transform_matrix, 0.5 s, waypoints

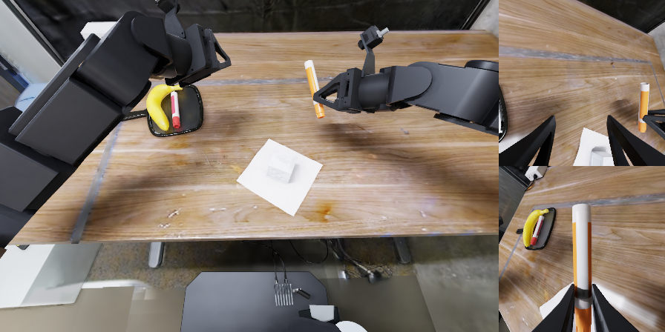R 573 -122 134, 50 64 -59, 37 -77 -52, 17. L 611 94 180, 58 -54 -61, -18 -82 55, 52. Base. Camera 218 27 463, 50 0 -87, 0 -100 0
right matrix: 0.784 0.373 0.497 0.573 -0.041 -0.767 0.640 -0.122 0.620 -0.522 -0.586 0.134; gripper: 0.017
left matrix: 0.794 -0.176 0.581 0.611 0.212 -0.816 -0.537 0.094 0.569 0.550 -0.611 0.180; gripper: 0.052
base: 0.000 0.000 0.000

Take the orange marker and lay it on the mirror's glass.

right matrix: 0.732 0.400 0.551 0.560 -0.233 -0.613 0.755 -0.075 0.640 -0.681 -0.356 0.166; gripper: 0.000
left matrix: 0.736 -0.361 0.573 0.585 0.250 -0.641 -0.726 0.034 0.629 0.677 -0.381 0.210; gripper: 0.054
